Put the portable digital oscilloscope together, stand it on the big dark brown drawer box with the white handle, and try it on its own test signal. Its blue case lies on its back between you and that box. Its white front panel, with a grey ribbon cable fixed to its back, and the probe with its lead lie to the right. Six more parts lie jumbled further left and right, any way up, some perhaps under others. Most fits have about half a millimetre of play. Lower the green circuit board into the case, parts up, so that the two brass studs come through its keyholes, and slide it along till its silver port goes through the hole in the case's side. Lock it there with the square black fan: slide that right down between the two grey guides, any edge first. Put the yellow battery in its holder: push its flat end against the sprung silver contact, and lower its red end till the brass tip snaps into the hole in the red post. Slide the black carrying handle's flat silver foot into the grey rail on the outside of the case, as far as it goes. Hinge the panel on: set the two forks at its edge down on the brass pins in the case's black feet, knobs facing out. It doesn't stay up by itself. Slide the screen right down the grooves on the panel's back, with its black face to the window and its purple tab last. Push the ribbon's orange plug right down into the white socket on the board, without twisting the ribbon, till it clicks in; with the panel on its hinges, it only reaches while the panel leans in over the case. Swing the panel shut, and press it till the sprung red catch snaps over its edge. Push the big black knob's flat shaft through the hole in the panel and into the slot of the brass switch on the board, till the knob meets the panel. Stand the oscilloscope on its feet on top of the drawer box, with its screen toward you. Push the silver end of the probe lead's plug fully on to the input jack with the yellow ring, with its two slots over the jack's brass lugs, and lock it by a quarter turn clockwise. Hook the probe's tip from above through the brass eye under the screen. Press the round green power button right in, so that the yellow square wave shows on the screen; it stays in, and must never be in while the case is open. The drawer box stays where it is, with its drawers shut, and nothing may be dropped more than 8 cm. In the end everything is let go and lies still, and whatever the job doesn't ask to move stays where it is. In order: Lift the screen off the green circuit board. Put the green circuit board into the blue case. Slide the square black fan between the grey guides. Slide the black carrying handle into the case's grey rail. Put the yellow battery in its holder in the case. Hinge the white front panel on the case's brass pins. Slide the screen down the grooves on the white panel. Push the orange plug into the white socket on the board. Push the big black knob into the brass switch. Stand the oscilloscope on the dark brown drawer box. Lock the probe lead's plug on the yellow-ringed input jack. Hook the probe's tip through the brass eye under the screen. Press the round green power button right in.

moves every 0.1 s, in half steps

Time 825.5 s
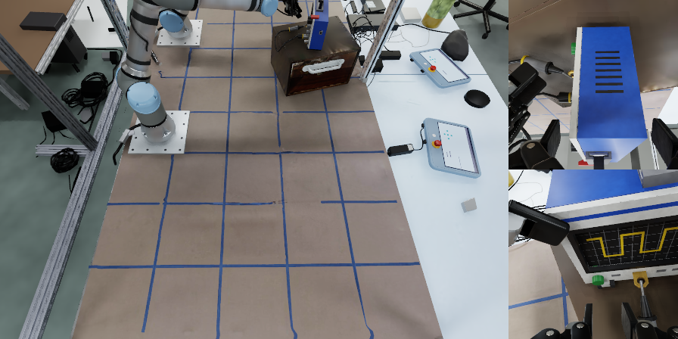C561 R551684556565576503483518403030 L571669556490571430599500485084

R466464491 L501490508
R466462491 L502484512
R466462489 L503482516
R468464491 L503484518
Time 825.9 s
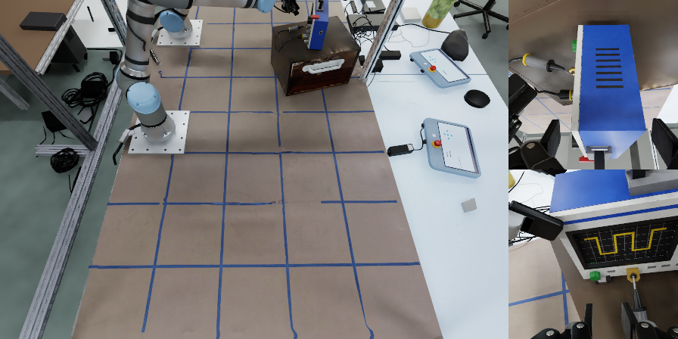C561 R547680555565576503483518403030 L571667557490571430599500485084

R470466491 L503486518
R472468492 L503488518
R474470492 L503488516
R477474494 L503490516
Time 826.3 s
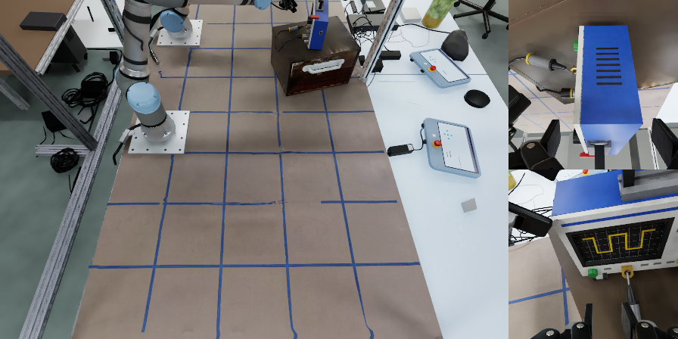C561 R544677554565576503483518403030 L571666559490571430599499485084

R479476493 L502492514
R483482495 L504494512
R487486496 L504494512
R491490497 L504494512
